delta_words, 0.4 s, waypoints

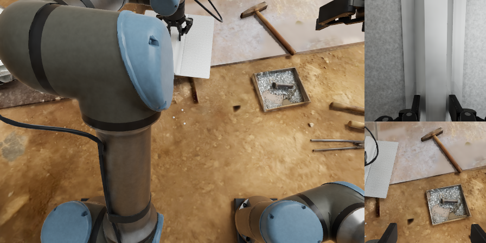R 314 319 323, 0 88 48, 100 1 -2, 87. L -23 675 618, 0 100 0, 99 0 -12, 37. Camera 758, 1 94 35, 100 -1 0

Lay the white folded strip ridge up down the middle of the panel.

L down 2 tipaway 0 close 37
